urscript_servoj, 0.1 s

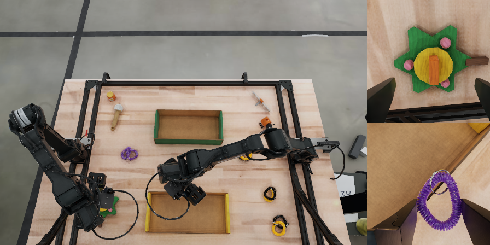R joints 13 135 113 -53 -9 -29, -138 37 68, -20 24 -95, 74 67 1, 42. L joints -56 84 51 -57 1 -51, -195 339 80, 0 0 -100, -100 10 0, 79. Camera -301 6 1047, 41 1 -91, 0 -100 -1
servoj([0.2270, 2.3561, 1.9735, -0.9221, -0.1498, -0.4976]) # right
rq_move(120) # right
servoj([-0.9778, 1.4729, 0.8915, -0.9885, 0.0107, -0.8932]) # left
rq_move(4) # left

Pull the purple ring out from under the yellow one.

servoj([0.1613, 2.4602, 2.1274, -0.9690, -0.1581, -0.5271]) # right
rq_move(255) # right
rq_move(1) # left
